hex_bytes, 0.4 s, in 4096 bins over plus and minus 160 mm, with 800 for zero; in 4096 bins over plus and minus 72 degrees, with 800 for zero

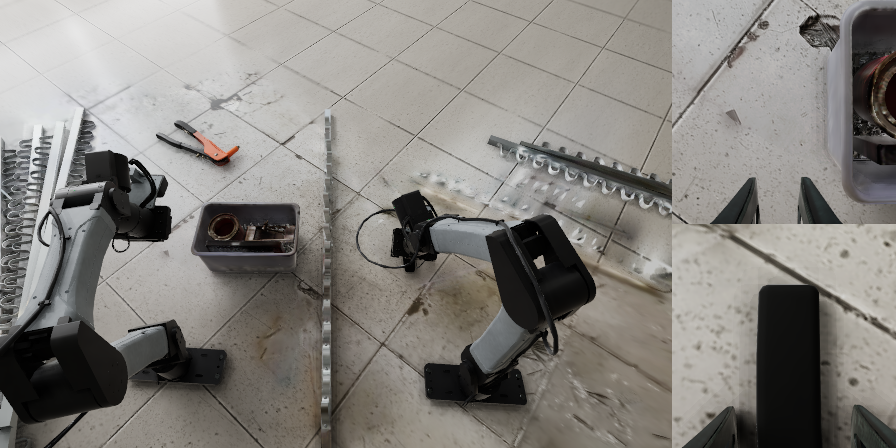R 197 814 477, 6 90 42, 99 0 -13, 57. L -362 663 429, 0 91 41, 100 0 0, 22. Camera 828, 1 83 56, 100 -1 0

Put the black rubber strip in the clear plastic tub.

80B7FE7FC805802805FFF800800800800800800C81
